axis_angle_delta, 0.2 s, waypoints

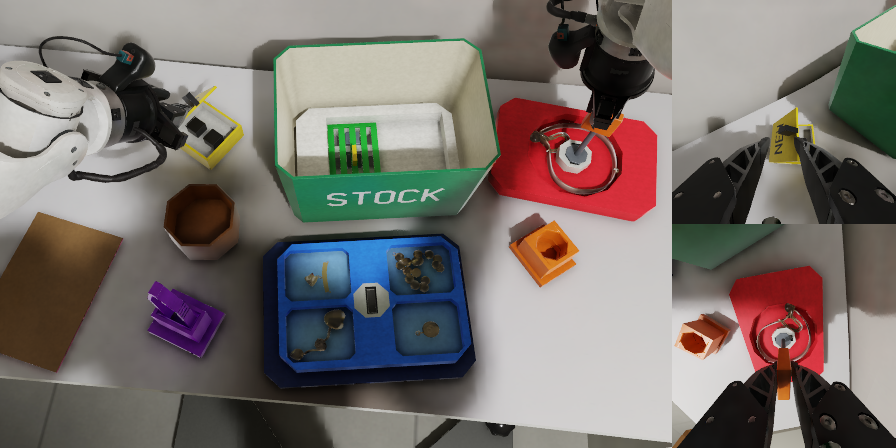R 555 -297 117, -5 -15 -99, 96 -30 0, 13. L 532 275 111, 63 -25 -74, -48 -87 -11, 32. Camera 88 12 787, 39 4 -92, 9 -100 0

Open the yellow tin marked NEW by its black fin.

right position: 0.0 0.0 0.0; rotation: -0.14 0.44 0.89 0.1; gripper: 0.0
left position: -1.2 -1.7 -0.5; rotation: 0.87 -0.49 -0.03 27.7; gripper: 3.3
